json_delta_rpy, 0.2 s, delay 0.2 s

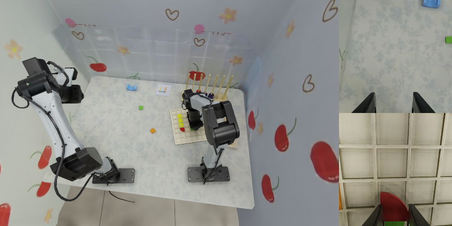R 254 -191 26, -7 -17 -98, -98 -15 10, 24. L 260 331 325, 51 1 -86, 1 -100 -1, 34. Camera -168 -46 914, 50 0 -87, -1 -100 -1

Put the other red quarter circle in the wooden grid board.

{"right": {"position": {"x": 0.3, "y": -0.3, "z": 0.0}, "rotation": {"roll": -0.1, "pitch": -0.1, "yaw": 0.0}, "grip": 0.18}, "left": {"grip": 0.33}}
